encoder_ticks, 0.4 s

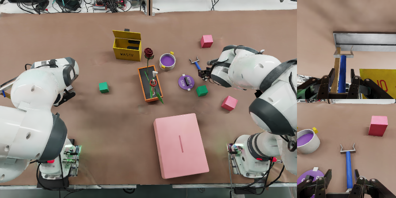R joints 89 26 -57 -145 156 156 -129, 464 -325 67, 61 29 -74, 35 -93 -8, 54. L joints 61 -38 -76 -160 145 182 -22, 373 552 135, 57 39 -72, -57 82 0, 38. Camera -77 22 1045, 34 0 -94, -1 -100 0
3056,2340,1398,399,3824,3819,582,54,2748,1612,1178,231,3697,4115,1800,38

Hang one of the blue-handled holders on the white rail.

3081,2444,1389,412,3870,3764,582,54,2748,1615,1178,231,3697,4114,1800,39
